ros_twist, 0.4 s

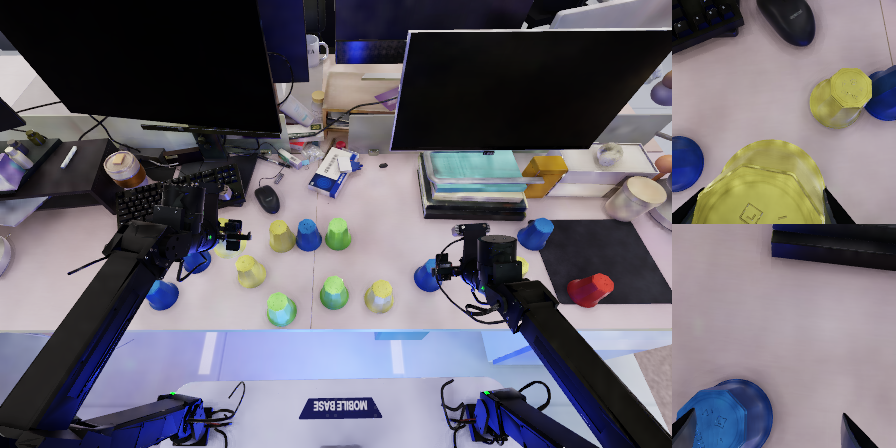R 325 -277 118, 67 4 -74, 6 -100 0, 71. L 354 251 203, 56 -6 -82, -11 -99 0, 54. Camera -1 8 805, 53 0 -85, -1 -100 0

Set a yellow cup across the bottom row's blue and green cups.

right_twist: {linear: {x: -0.080, y: -0.210, z: 0.004}, angular: {x: -0.01, y: -0.10, z: -0.67}}
right_gripper: {position: 0.071}
left_twist: {linear: {x: 0.063, y: -0.264, z: -0.026}, angular: {x: 0.00, y: -0.01, z: -0.63}}
left_gripper: {position: 0.040}
